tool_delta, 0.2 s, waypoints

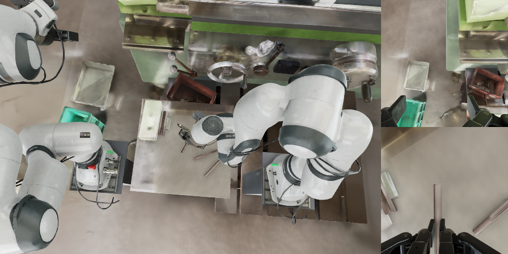R 3 1158 236, -23 97 4, 85 22 -48, 12. L -434 779 528, 4 88 48, 100 0 -8, 89. Camera 1242, 1 97 26, 100 -1 0

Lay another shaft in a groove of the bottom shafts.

R516454517511495483488 L500500500500500500501
